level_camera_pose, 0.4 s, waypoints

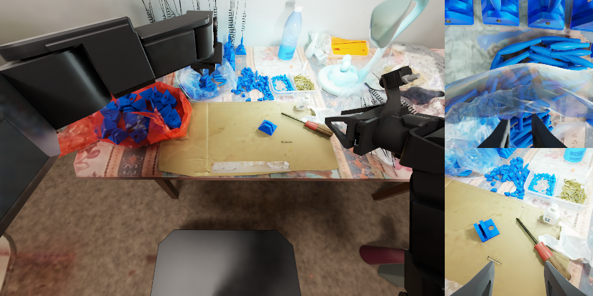R 256 304 250, -35 54 76, 91 1 41, 44. L -49 382 501, -1 95 30, 100 1 0, 19. Base. Camera 445, 1 87 50, 100 -1 0
R564576312465554576591501541044 L488596375499595530600501500019 B500500500

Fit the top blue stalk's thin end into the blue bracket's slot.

L487602378498595530600502500020
